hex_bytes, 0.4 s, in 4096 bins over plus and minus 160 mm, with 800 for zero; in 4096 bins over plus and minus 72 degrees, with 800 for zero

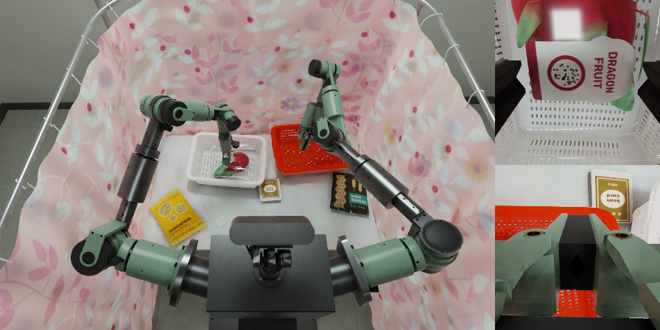R 209 1083 712, -26 88 -41, -96 -29 -1, 0. L -117 1186 732, 0 100 0, -4 0 -100, 71. Camera 1303, -2 87 50, 100 3 0

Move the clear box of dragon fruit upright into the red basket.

800800800800800800FFF7CF7F570F801800805229
